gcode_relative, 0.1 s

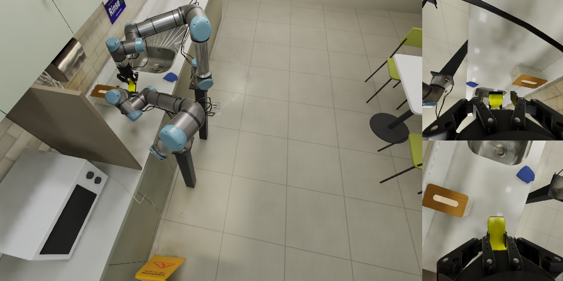R 379 52 265, -1 0 -100, -95 -32 1, 34. L 346 147 275, 23 -67 -71, 94 33 0, 71. Camera -353 928 1293, 10 -47 -87, -98 -21 0

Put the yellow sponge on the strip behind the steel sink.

T1 G91 G1 X0.0 Y0.0 Z0.0 A0.0 B0.0 C0.0 S0.0
T2 G91 G1 X0.0 Y0.0 Z0.0 A0.0 B0.0 C0.0 S70.4
